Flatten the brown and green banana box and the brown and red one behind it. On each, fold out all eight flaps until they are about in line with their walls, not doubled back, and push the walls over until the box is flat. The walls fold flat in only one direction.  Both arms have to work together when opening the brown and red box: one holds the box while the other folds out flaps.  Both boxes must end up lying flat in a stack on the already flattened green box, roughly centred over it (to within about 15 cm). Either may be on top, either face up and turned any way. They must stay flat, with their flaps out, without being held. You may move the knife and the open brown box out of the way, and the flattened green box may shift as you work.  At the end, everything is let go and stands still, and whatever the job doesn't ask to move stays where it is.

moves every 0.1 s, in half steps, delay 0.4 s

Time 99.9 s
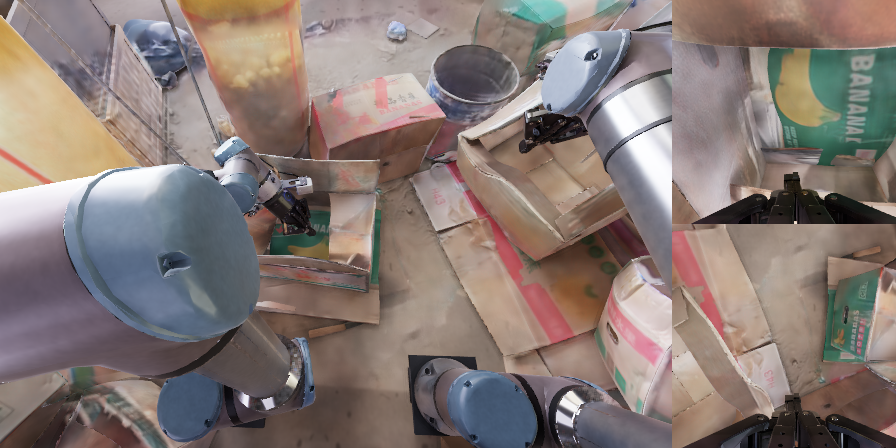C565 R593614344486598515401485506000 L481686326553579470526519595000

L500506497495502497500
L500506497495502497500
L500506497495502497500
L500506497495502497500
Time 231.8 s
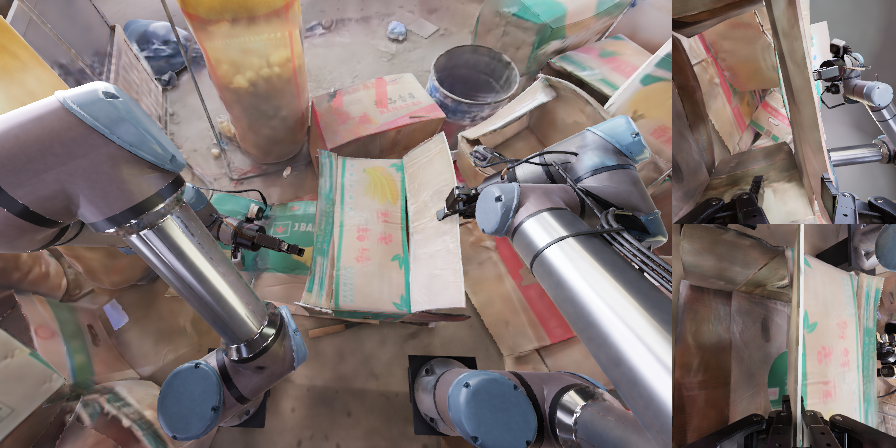C565 R557645320443582503418443505005 L475671309595494470488403479055

L503472540490482519500
L502478533493486517500
L502478536492484518500
L502478536492484518500
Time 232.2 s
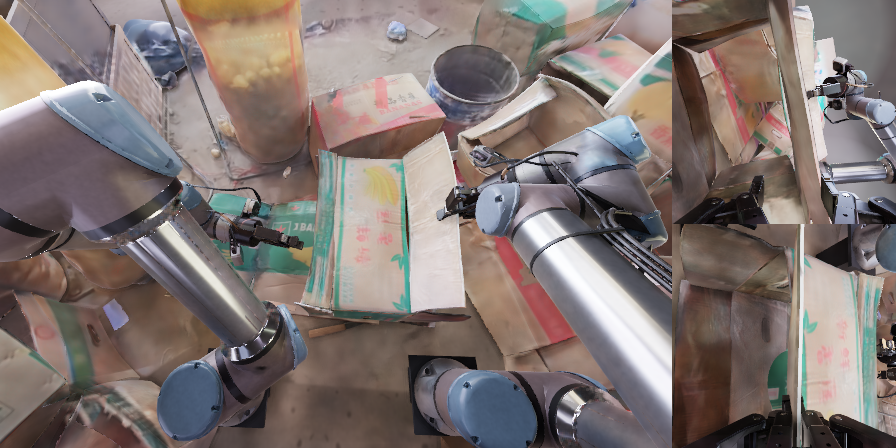C565 R557645320443582503418443505005 L475668313597497477493402481055

L503478540492482521500
L503478540490482522500
L504476541490482522500
L504476541489482523500
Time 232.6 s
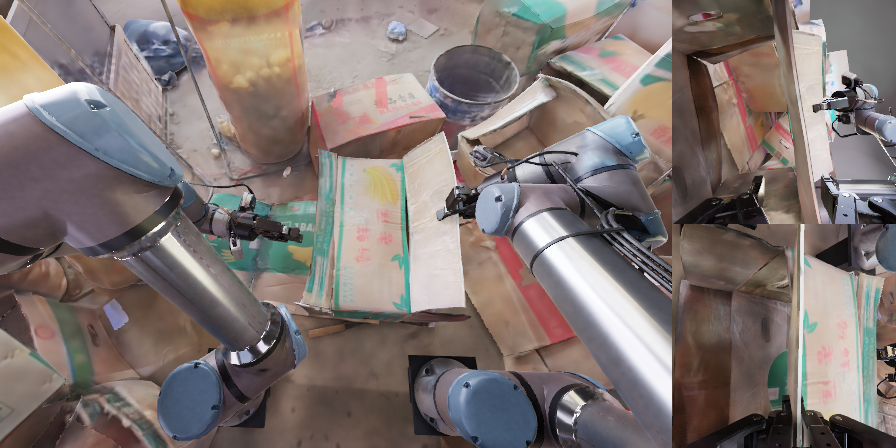C565 R557645320443582503418443505005 L476665317598504483501401485055

L507476542490480525500
L506476540490482522500
L505482530493486517500
L503488521496490511500
